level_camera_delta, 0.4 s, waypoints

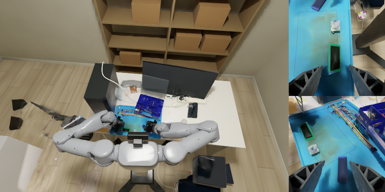R -1 1250 460, -55 73 40, 61 2 80, 42. L -203 1258 447, 35 94 1, -11 5 -99, 48. Camera 1329, -1 85 52, 100 1 0

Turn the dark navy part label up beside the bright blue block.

R511537506489500481501 L500500500500500500501
